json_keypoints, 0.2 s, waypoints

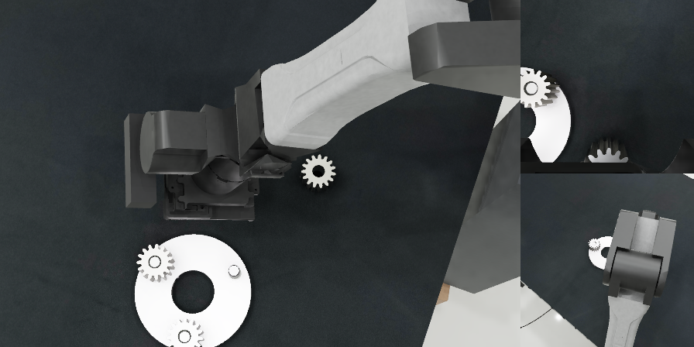R 366 163 34, 33 15 -93, 40 -92 0, 47. Camera 258 347 916, 9 -24 -97, -94 -34 0
{"arm": {"points": [326.9, 144.7, 146.1, 353.0, 193.1, 34.3, 379.8, 132.1, 34.1]}}

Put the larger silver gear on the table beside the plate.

{"arm": {"points": [322.8, 143.3, 141.3, 351.5, 184.6, 29.0, 373.3, 134.9, 29.5]}}
